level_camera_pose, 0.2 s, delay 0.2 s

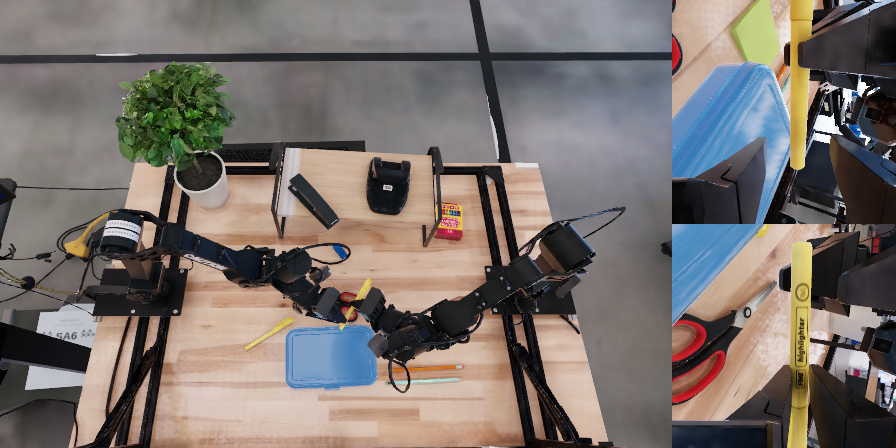R 57 938 229, -77 46 45, -40 -89 23, 8. L 15 934 197, 76 45 -46, 38 -89 -24, 32. Camera 1051, 1 91 42, 100 -1 0
R514734307423546545460411523008 L504733299576545454538411476032

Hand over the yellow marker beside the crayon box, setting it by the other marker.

R514734307423546545461411523000 L505734298576545454539411476032
